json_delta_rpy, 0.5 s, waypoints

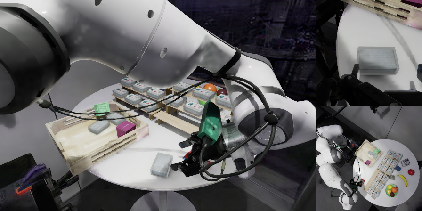R 508 -235 55, -34 73 -59, 89 45 5, 83. Camera 200 -490 453, 60 64 -49, 73 -69 -1

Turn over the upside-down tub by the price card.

{"arm": {"position": {"x": -9.5, "y": -3.9, "z": 0.2}, "rotation": {"roll": -2.1, "pitch": 1.4, "yaw": 2.3}, "grip": 1.00}}
